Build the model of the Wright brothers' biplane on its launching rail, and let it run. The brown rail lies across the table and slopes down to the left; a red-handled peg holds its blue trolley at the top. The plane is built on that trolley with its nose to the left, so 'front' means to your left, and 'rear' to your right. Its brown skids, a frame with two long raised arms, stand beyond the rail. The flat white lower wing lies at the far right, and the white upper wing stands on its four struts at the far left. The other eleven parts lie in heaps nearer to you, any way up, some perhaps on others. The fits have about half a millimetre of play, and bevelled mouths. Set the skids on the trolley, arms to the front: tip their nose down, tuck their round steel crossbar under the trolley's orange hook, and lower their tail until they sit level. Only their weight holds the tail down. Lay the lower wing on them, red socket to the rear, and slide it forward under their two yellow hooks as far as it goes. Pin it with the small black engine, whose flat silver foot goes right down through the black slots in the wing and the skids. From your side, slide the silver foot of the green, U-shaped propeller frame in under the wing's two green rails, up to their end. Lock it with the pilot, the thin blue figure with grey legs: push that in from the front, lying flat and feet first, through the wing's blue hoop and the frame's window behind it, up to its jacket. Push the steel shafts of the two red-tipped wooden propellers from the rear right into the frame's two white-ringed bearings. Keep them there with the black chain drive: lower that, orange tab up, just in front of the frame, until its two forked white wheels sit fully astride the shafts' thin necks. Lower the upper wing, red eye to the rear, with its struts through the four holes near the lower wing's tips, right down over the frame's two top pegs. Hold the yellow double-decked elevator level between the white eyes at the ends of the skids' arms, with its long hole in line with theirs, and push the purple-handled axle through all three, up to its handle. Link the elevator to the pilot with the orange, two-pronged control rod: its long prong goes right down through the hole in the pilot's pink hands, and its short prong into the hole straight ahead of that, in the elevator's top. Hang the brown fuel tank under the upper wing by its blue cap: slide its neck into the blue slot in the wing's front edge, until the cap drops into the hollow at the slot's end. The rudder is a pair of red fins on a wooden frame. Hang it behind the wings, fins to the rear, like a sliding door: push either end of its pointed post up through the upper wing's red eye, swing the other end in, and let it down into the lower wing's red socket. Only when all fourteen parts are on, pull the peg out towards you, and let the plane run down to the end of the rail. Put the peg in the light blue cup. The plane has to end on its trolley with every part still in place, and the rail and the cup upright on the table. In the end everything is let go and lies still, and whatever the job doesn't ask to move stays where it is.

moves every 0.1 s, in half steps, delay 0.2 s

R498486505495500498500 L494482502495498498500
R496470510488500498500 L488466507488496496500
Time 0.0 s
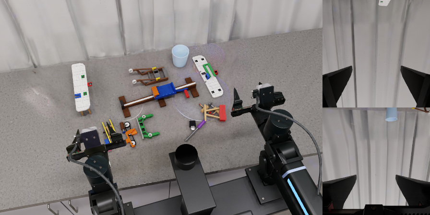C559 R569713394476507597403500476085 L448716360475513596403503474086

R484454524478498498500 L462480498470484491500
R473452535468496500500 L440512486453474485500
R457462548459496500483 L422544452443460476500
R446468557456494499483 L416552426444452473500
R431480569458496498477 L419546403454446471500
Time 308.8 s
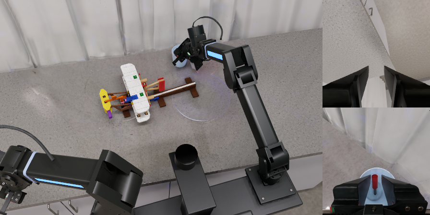C559 R518772485455570555567486573022 L399726316465593508474498403027

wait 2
R508490493
R515480483
R521464478
R523452478
R523446478
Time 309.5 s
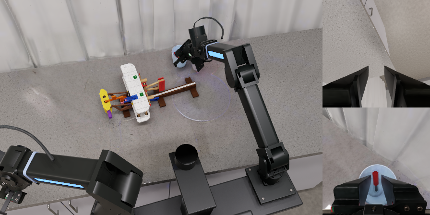C559 R520771482456571554567486573021 L399726316465593508474498403027

R519444477
R530424464508488488500
R543406448514476475500
R558402435521460457500
R565412428525448444500
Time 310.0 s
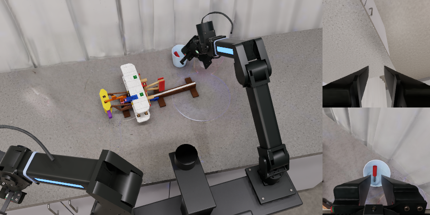C559 R526757475457571555564481575021 L399726316465593508474498403027

R568432418524440438500
R566442414524438436500
R564450413524436436500
R563454411522436437500
R563462407520434438500
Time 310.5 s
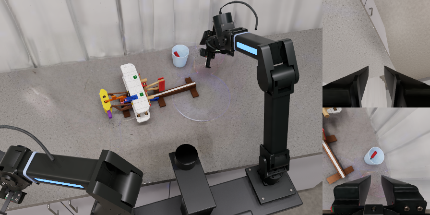C559 R541736455466578552507446584021 L399726316465593508474498403027

R565466404517432437500
R564474402515430437500
R561478401514430440500
R560486398511428442500
R558490398511428442500
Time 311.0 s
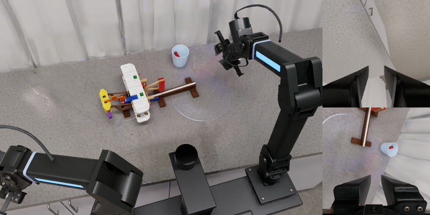C559 R554729434476584549447446566021 L399726316465593508474498403027

R557498397507426443500
R555500397505426444500
R549506404503430449500
R546508412503434454500
R538510428502444462500
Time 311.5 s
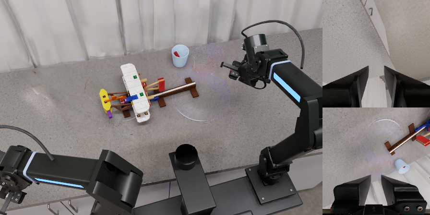C559 R567727410487589543405477519021 L399726316465593508474498403027

R530508442500452470500
R517504467499472483500
R505500487501488493500
hold
hold
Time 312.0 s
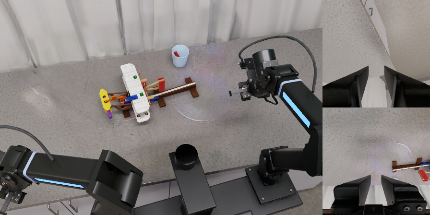C559 R574729396493591540401500483021 L399726316465593508474498403027

hold
R501496502
hold
hold
hold
hold
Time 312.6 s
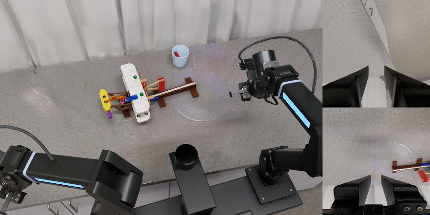C559 R574729396493591540401500483021 L399726316465593508474498403027

hold
hold
hold
hold
hold
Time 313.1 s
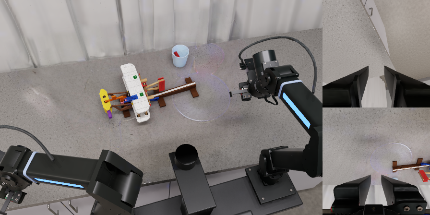C559 R574729396493591540401500483021 L399726316465593508474498403027

hold
hold
hold
hold
hold
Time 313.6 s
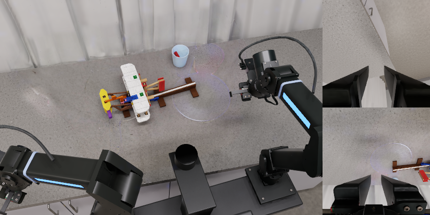C559 R574729396493591540401500483021 L399726316465593508474498403027

done
